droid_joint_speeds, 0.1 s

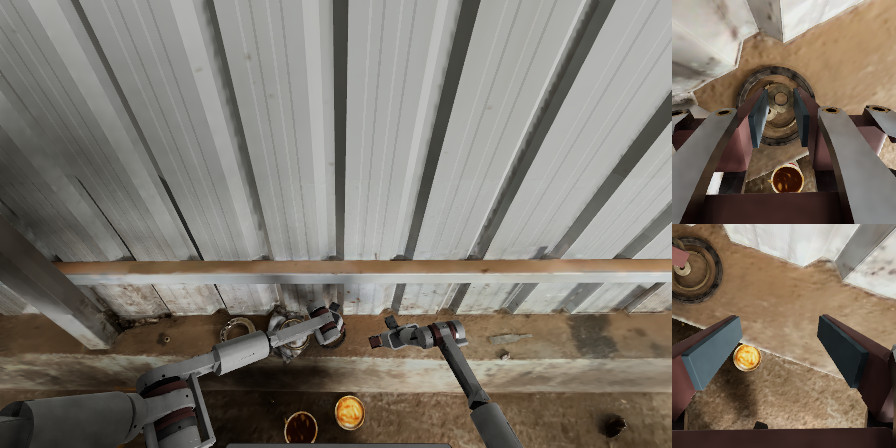R joints 108 -94 -103 -64 3 55 -8, 561 -144 90, 44 14 -89, 34 -94 2, 67. L joints -112 -106 149 -39 4 49 -38, 610 16 57, 33 -11 -94, -42 -91 -4, 23. Torso joints 384. Base. Camera 113 -1 1037, 70 1 -71, 0 -100 -1

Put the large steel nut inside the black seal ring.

[0.00, 0.00, 0.00, 0.00, 0.00, 0.00, 0.00, 0.16, -0.02, -0.05, -0.02, 0.23, 0.04, -0.26, 0.01, 0.76, 0.000, 0.000, 0.000, 0.00]
